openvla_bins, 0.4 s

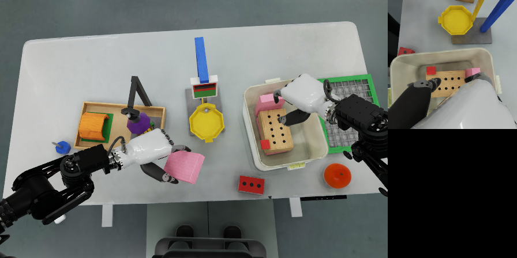R 221 -47 773, -35 25 90, -7 -97 25, 38, tips 30 96 226, 41 153 226, 11 109 168, -6 123 161, -22 138 155. L -45 96 815, 67 44 60, 39 -90 22, 73, tips -55 74 231, -64 169 224, -16 105 170, 1 120 164, 17 134 159. Camera 869, -5 -29 -96

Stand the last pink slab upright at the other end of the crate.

128 128 128 128 128 128 111 128 128 128 128 128 128 128 128 128 128 128 128 128 128 128 171 120 89 137 171 154 156 128 128 128 128 128 128 128 128 128 128 128 128 128 128 128
